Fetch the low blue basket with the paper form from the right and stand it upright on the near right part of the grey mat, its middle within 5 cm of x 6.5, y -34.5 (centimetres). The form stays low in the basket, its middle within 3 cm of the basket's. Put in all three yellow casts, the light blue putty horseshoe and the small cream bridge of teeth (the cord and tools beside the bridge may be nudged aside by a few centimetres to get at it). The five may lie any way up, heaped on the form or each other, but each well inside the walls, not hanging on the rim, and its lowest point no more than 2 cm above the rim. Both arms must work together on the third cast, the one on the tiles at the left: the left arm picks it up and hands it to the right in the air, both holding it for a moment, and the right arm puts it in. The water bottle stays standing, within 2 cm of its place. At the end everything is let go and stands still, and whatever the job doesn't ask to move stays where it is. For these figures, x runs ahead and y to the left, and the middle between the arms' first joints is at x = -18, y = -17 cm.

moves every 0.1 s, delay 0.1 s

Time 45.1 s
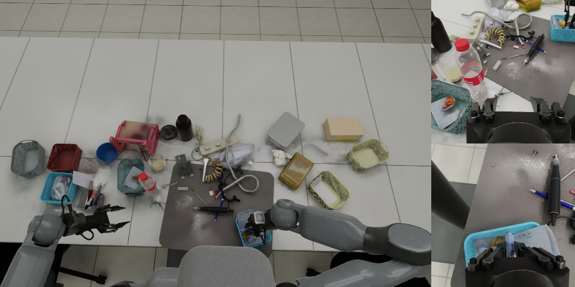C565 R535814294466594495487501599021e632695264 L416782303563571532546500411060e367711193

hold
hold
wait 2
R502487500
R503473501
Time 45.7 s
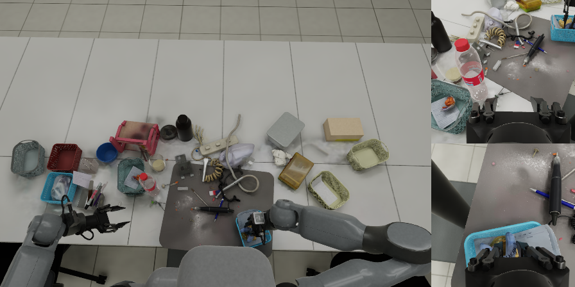C565 R535814293467594494487502599026e633694262 L416782303563571532546500411060e367711193

R511460509501500501506
R519454515501500501506
R531459525502502501522
R540465531503502501519
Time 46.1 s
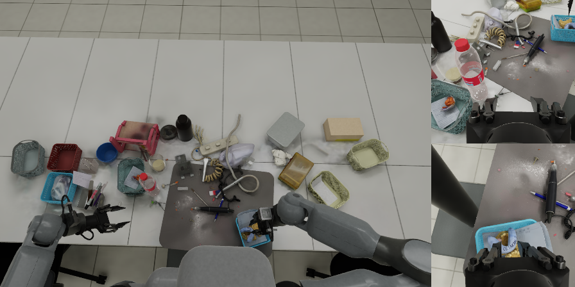C565 R543798295467594492484503599036e636694251 L416782303563571532546500411060e367711193

R541474531503503501526
R538479529502503501517
R530485521501502501517e503509484
R523488518501502501510
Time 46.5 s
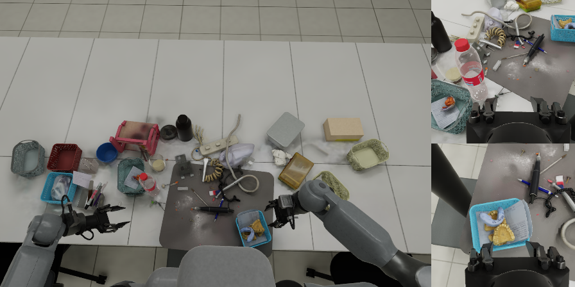C565 R556790303467594493485502599062e639699240 L416782303563571532546500411060e367711193

R512493510501502500506
R505497506
hold
hold
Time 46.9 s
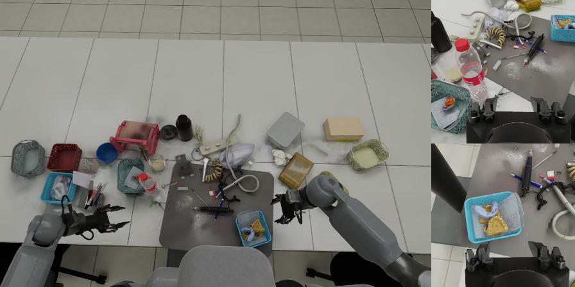C565 R561788307467594495487501599069e639700238 L416782303563571532546500411060e367711193

hold
hold
hold
hold
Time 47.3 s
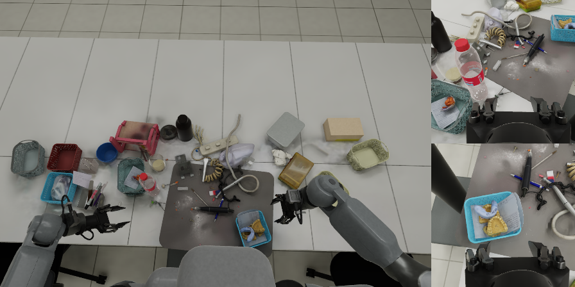C565 R561788307467594495487501599069e639700238 L416782303563571532546500411060e367711193

hold
hold
hold
hold
